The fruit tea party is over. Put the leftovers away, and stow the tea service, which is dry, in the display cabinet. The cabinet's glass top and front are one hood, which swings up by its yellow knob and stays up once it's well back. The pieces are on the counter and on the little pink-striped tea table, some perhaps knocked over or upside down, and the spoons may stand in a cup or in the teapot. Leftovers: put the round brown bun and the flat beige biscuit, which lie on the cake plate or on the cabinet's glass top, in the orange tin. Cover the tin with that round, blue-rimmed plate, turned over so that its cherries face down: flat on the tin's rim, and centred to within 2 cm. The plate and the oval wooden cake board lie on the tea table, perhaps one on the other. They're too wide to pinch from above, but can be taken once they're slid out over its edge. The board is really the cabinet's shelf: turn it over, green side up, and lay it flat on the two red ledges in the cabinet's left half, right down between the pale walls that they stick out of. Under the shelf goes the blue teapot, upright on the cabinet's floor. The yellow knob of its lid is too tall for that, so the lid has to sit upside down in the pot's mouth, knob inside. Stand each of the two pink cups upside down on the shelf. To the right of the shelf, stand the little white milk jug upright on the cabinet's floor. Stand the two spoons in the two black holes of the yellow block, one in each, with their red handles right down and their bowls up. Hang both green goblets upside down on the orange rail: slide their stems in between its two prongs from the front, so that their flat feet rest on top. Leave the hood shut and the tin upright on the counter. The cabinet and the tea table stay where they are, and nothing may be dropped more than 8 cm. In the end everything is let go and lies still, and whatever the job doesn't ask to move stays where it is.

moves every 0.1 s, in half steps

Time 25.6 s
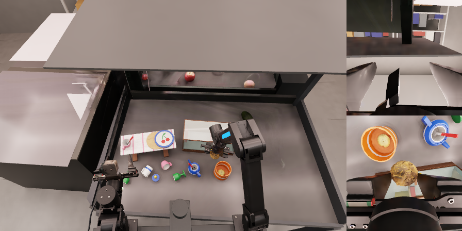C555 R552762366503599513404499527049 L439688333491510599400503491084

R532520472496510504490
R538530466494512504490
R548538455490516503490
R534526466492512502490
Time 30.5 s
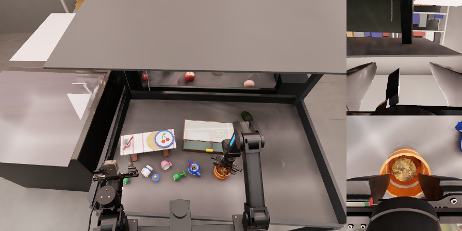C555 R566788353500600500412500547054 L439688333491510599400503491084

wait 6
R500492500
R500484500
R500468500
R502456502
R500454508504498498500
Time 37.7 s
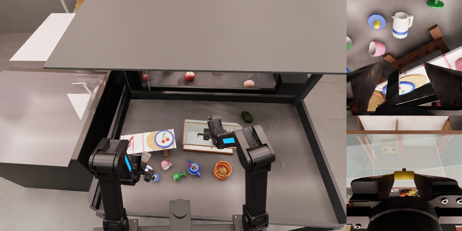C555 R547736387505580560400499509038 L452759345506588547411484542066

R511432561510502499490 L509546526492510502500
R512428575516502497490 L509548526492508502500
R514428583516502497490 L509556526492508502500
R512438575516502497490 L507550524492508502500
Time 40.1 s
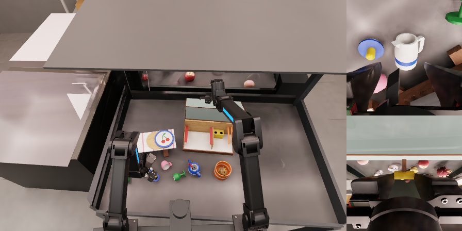C555 R551718434507571571400500510038 L453787352507593535414488550066

R506502500500500500523 L505502512
R506500500500500500523 L504502508
R504500502500500500516 L502502504
R492496504
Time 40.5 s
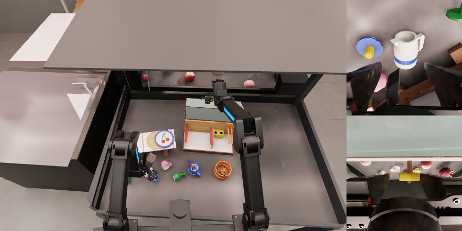C555 R554719434508571570401501511059 L454787353508593536415488551066

R490496503
R492496502
R494496502
R496498502
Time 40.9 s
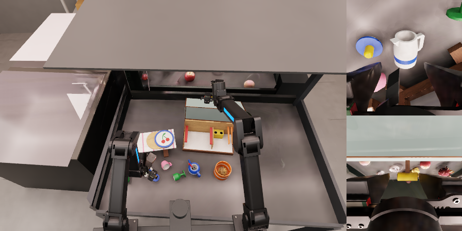C555 R553718434508571570401500511059 L454787353508593536415488551066

R496498502
hold
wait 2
R500494496 L502506502
R499490490 L504512504498502500500
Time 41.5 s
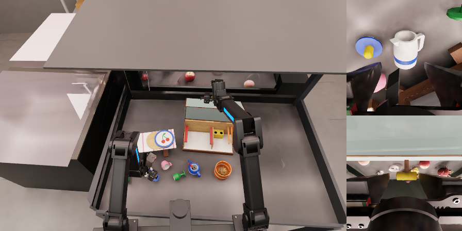C555 R553718434507571570401500510059 L454788354508593536415488551066

R495482480 L506522508
R493474476 L506530508
R494462466 L506536508
R496458460 L505538510
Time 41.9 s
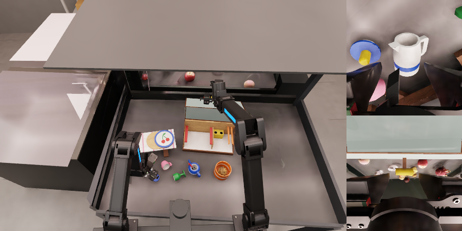C555 R551713428506571570400500509059 L455794356508593535415488552066

R500462462506498504500 L503532512
R502474466510494509500 L502526508
R500480464511490513500 L500514506
R496478462511488513500 L500506502
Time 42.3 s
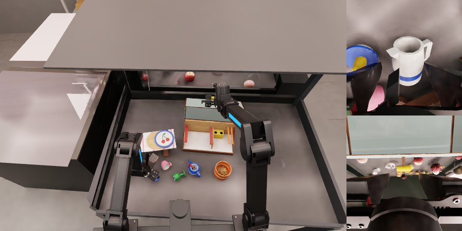C555 R551708421499568573400494505059 L455798357508593535415488552066

R486476453515488515500
R481478447515486515500
R475486441515486515500 L500500498500498500465
R471488436515486515500 L500502496500498500465
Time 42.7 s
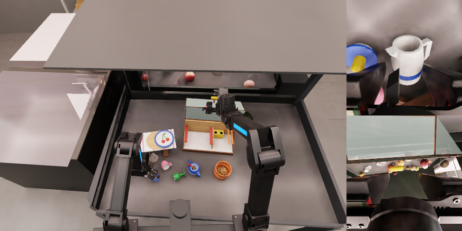C555 R547706409487562578401485495059 L456798358508593535415488552048

R478492459511490511500 L500502498500498502478
R476492459511490511500 L500500496500500500488
R475498445511490513500 L500502496498500500488
R478498455509494511500 L500502498498500500488
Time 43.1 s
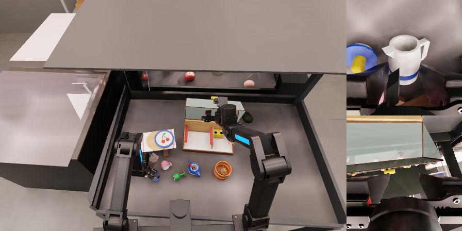C555 R543706400478556580403479488059 L456798358508593536415487552044

R474498457509494511500
R473502444511492511500
R476504455508494508500
R474502457508494508500 L500494498
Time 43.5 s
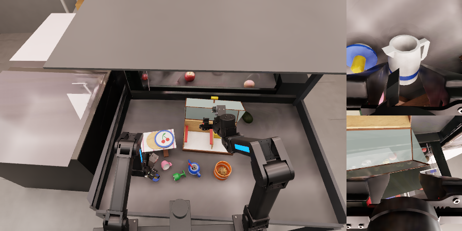C555 R538708391471551581405475482059 L456798358508593536415487552044

R471504446509494511500 L500488498
R476506453508496508500 L500488496
R476506455508496508500 L500476504
R471508448510496509500 L502466508
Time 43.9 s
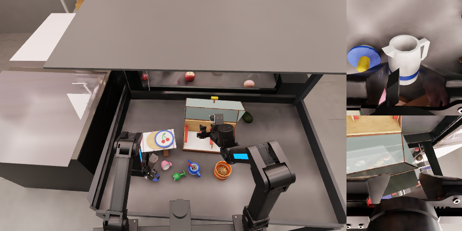C555 R532710381465546582407471477059 L455796356508594533415488552044

R478510457508496508500 L501468512
R476508457508498508500 L501472510501490488490
R473512448508496508500 L504472506497480478490
R476512457506498506500 L504476506497482480490
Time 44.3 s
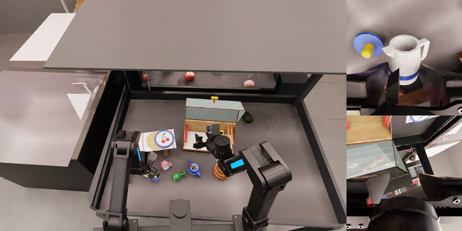C555 R526714372460542581410468472059 L456792356513594533412496547044

R478510461508498506500 L507472510497480480490
R472514452508500506500 L514466509495476476490
R480514461506500506500 L516470509497482478490
R480512463506500506500 L519466511495480478490
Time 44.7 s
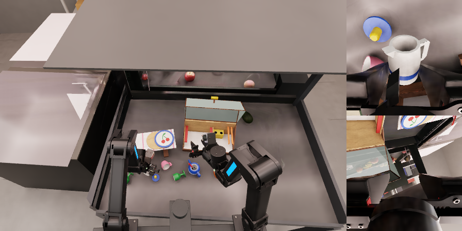C555 R521717364456538581411466469059 L458787357521593532407509535044

R476514459508500506500 L526458509493474474490
R470520454506498506500 L537446514494470468490
R474514463506500506500 L543444514494470466490
R481510473506502506500 L547440515494472466490
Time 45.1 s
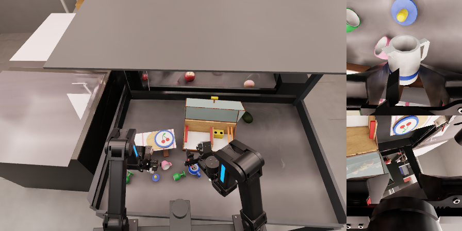C555 R514722356453535581413464465059 L465779358532589532405528517044

R483510477504502504500 L547438515492470468490
R489508485 L551436517492470468490
R491508489502502504500 L553434517492470466490
R498504496 L533456512497480478490
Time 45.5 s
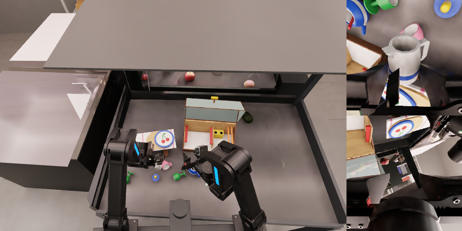C555 R511724353452533581414463464059 L474769360543584534411546498044

R498500500 L533456514497480480490
R498500504 L539446516495476476490
L537450520499482478490
R506500500 L537448518499482478490
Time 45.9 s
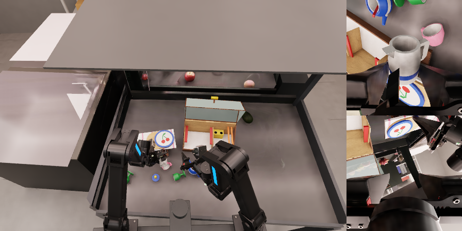C555 R510725354451533581415462464059 L480762361549579536419557485044

R506498500 L541444518497476476490
R506498500 L537450518499482480490
R508498498 L539446520499480478490
R508500498 L543440518497476474490
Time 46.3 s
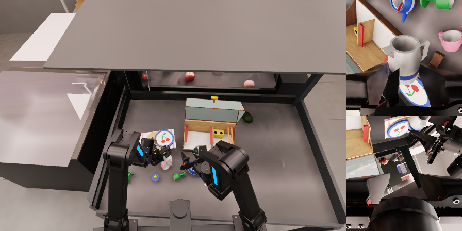C555 R510725354452532581415462464059 L487754363554574539430566472044

R506500498 L537448520501480478490
R504500500 L537446522499480478490
L539440520497476476490
L533448520501480480490
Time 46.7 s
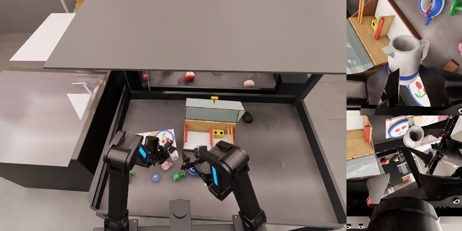C555 R510725354452533582414462465059 L495745364559568544444574462044

L529452520501480480490
L525456519499480482490
L527452519501482482490
L521460519503486486490
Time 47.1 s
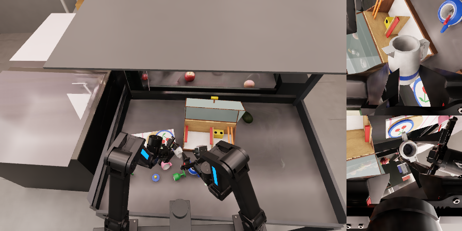C555 R510725354452533582414462465059 L500740366561563548456577454044

L515466517503486488490
L511468517505488490490
L511468517505490490490
L509470517504490492490
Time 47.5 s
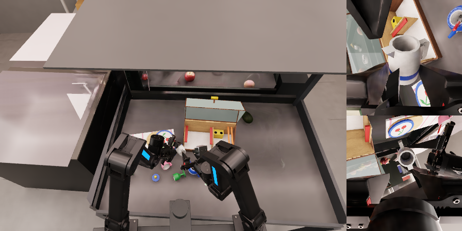C555 R510725354452533582414462465059 L503737366562560550464579450044

L509472515504490492490
L511472515506490492490
L507476514506494494490
L505478514506496496490
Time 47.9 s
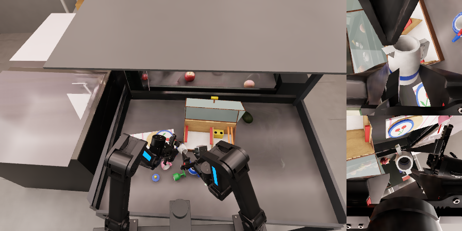C555 R510725354452533582414462465059 L504735367562559552468579448044

L503478512506496496490
L503478512506496498490
L503480512508496498490
L499484512508498500490
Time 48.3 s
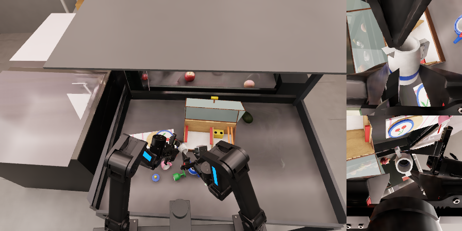C555 R510725354452533582414462465059 L505734367562558552470580448044

L499484512508498500490
L499484512506498500490
L499486512506498500490
L499488510
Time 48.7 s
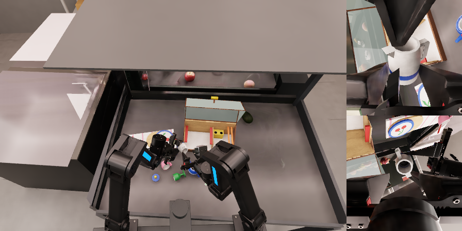C555 R510725354452533582414462465059 L505733367562558553470580448044

L500492508
L500494506
L500496504
L500498502
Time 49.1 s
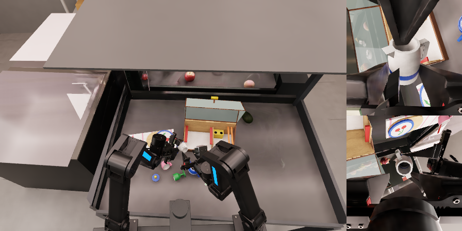C555 R510725354452533582414462465059 L505732368562557554470581449044

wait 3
R498502506
R495506514
R487510515498502498500
R481514513494500498500
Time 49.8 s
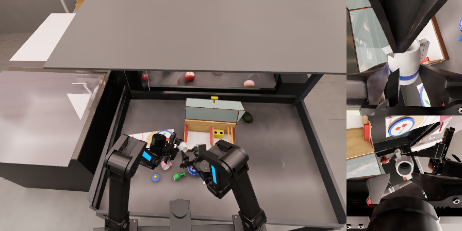C555 R509725357453532582414462466059 L505732368562557554470581449044

R483516513492502498500
R485516515492502498500
R489514515
R493512516
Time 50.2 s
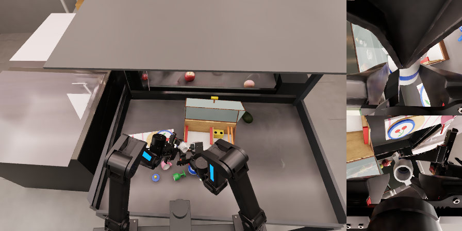C555 R507727360454535582413462468059 L505732368562557554470581449044

R495512514
R496510508
R492508508
R491510510
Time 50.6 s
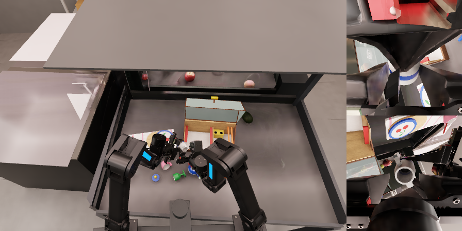C555 R506728362455535582413462469059 L505732368562557554470581449044

R489510511
R492510508
R494506502
R496506498
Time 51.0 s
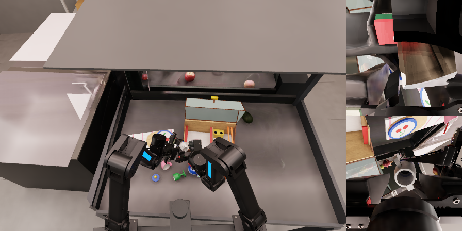C555 R506729363455536582413462469059 L505732368562557554470581449044

R496506498
R496504498
R496504498498500500468
R496502500498500500468
R498502500500500500481
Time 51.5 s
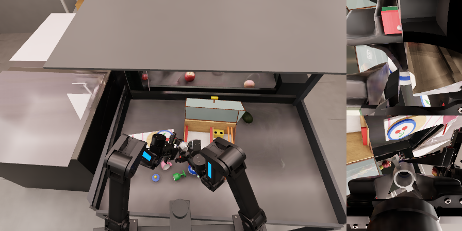C555 R505729363454536581413462468043 L505732368562557554470581449044

R502502500500500500485
R502502500500500500485
R502502500500502500485
hold
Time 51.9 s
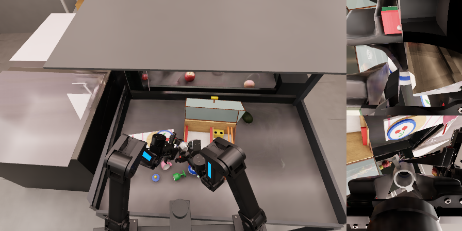C555 R505729363454536581413462468043 L505732368562557555470581450044

hold
hold
hold
L500500500500500498514
L500500500500500498514
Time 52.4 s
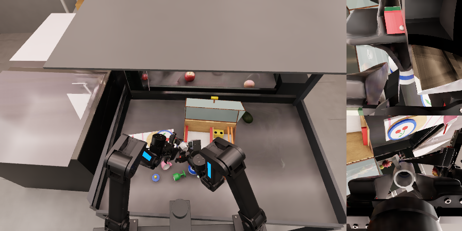C555 R505730363455536582413462469043 L505732368562556555470581450050

L500500502500500500511
R496494500 L498504498
R496494500 L498504498
R496494500 L498504498
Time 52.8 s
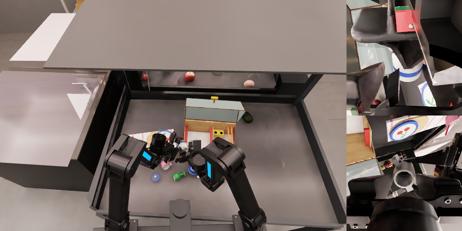C555 R506730363456537582412462470043 L505732369562556555470581450056

R496494500
R496494500 L492498496
R496496500 L488494493
R502502502498494498490 L481486485
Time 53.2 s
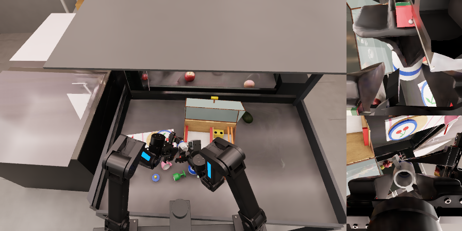C555 R505730363455536582413462469043 L503731368562556555471581450056

R508508504498492494490 L477484477
R520518509497488488490 L473480473
R527526511495484482490 L470478468
R541540514491478474490 L477486475490500505500
